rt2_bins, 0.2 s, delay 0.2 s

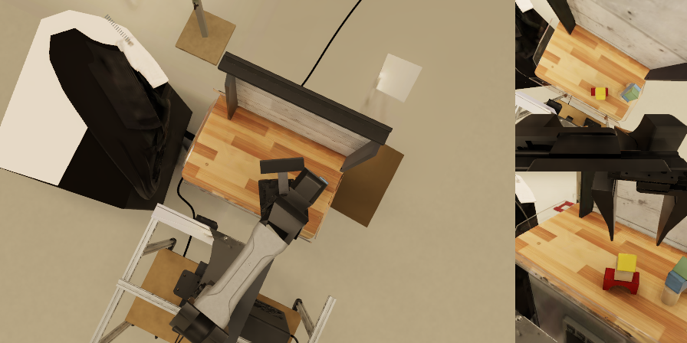R 276 -66 159, 22 12 -97, 50 -86 1, 52. Camera 243 -15 1251, 9 4 -100, 43 -90 0

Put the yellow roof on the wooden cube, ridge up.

0 128 128 129 128 127 128 76
